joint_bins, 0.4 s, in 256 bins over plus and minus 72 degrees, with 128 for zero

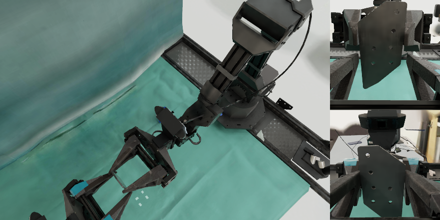R joints -3 6 50 -2 -67 2, 13 -7 246, 1 98 18, 100 0 -1, 47. L joints 2 11 52 3 -73 -2, 13 13 218, 0 -98 17, -100 0 1, 55. Camera -112 -27 724, 34 -30 -89, -67 -74 -1

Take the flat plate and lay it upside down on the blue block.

128 127 129 128 130 128 153 129 125 139 129 121 128 255
